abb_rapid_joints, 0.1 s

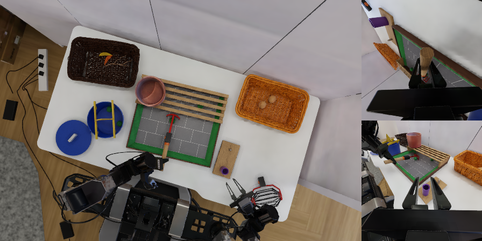R joints -30 95 -7 -39 73 -47, 247 -295 162, 66 72 -21, 74 -68 1, 30. L joints -46 117 -46 -22 -12 111, 257 -5 72, 28 -61 -74, -17 73 -66, 19. Camera 395 -37 1415, 3 1 -100, 27 -96 0
T_ROB_R: MoveAbsJ [-29.9,94.6,-7.3,-38.6,73.1,-46.8], vmax, fine, tool0;
T_ROB_R: g_MoveTo 29.7;
T_ROB_L: MoveAbsJ [-46.5,117.5,-46.0,-21.7,-12.3,111.0], vmax, fine, tool0;
T_ROB_L: g_MoveTo 18.9;

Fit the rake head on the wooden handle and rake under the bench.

T_ROB_R: g_MoveTo 30.2;
T_ROB_L: MoveAbsJ [-46.1,115.1,-50.0,-13.5,-15.1,109.1], vmax, fine, tool0;
T_ROB_L: g_MoveTo 0.4;
